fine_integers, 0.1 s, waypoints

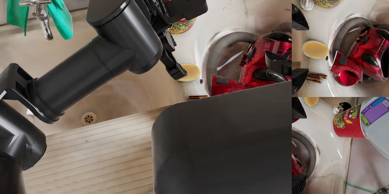R 372 -333 140, 79 22 -57, 26 -96 -1, 105. L 419 -89 93, 1 -45 -89, -100 -2 0, 79. Camera 55 86 751, 39 -10 -91, -25 -97 0
37206,-33338,14019,-26519,-3504,-13780,10520,41930,-8918,9326,19812,-19446,4674,7869

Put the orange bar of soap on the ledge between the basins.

done
